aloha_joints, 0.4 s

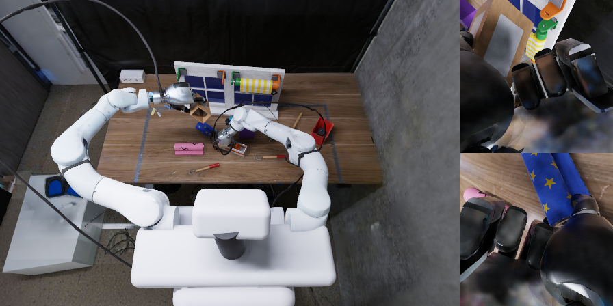R joints 11 -17 -92 -64 -143 20 -54, 572 98 29, 63 40 -66, 73 -58 35, 40, tips -25 -137 245, -24 -190 246, -5 -142 145, 20 -138 143, 37 -147 131. L joints -61 72 128 -93 47 -39 38, 555 167 338, 38 -34 -86, 39 -78 48, 52, tips -47 137 233, -48 202 231, -20 155 132, 0 156 130, 15 166 116. Camera -180 -10 1308, 46 2 -89, 2 -100 -2
[-1.062, 1.250, 2.235, -1.621, 0.821, -0.674, 0.662, 0.55, -0.047, 0.137, 0.233, -0.048, 0.202, 0.231, -0.020, 0.155, 0.132, 0.000, 0.156, 0.130, 0.015, 0.166, 0.116, 0.196, -0.292, -1.606, -1.115, -2.504, 0.348, -0.949, 0.42, -0.025, -0.137, 0.245, -0.024, -0.190, 0.246, -0.005, -0.142, 0.145, 0.020, -0.138, 0.143, 0.037, -0.147, 0.131]

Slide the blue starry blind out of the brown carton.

[-1.095, 1.238, 2.283, -1.619, 0.813, -0.660, 0.675, 0.31, -0.047, 0.137, 0.233, -0.049, 0.202, 0.231, -0.020, 0.155, 0.132, 0.000, 0.156, 0.130, 0.015, 0.166, 0.116, 0.196, -0.288, -1.609, -1.096, -2.506, 0.333, -0.954, 0.51, -0.025, -0.136, 0.245, -0.024, -0.190, 0.246, -0.005, -0.142, 0.145, 0.021, -0.138, 0.143, 0.037, -0.147, 0.131]
